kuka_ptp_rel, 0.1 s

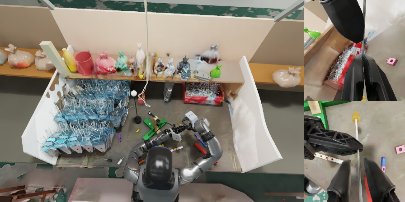R joints -107 -73 61 4 47 90 62, 306 -175 185, 27 33 -91, 64 -77 -9, 17. L joints -58 13 -48 11 12 3 -7, 319 -159 160, 46 -89 5, -51 -31 -80, 3. Camera -134 31 1120, 56 4 -83, 7 -100 1

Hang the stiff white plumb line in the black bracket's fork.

R: PTP_REL {A1 0.33, A2 -0.02, A3 -0.22, A4 -0.03, A5 0.11, A6 0.45, A7 -0.27}
R: GRIP(18.0)
L: GRIP(0.0)
